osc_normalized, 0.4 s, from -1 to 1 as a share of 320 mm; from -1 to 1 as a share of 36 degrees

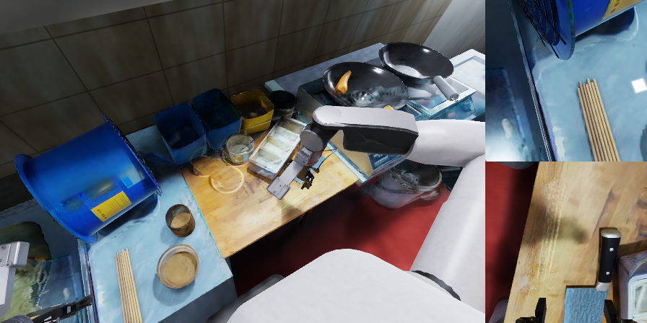R 358 -279 128, 11 -8 -99, 96 26 9, 58. L 343 389 132, 34 -9 -93, -26 -97 0, 69. Camera 113 58 746, 51 -29 -81, -49 -87 0

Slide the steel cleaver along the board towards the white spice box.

[0.000, -0.005, 0.009, 0.006, -0.007, -0.009, -0.70, 0.000, 0.000, 0.000, 0.000, 0.000, 0.000, -1.00]
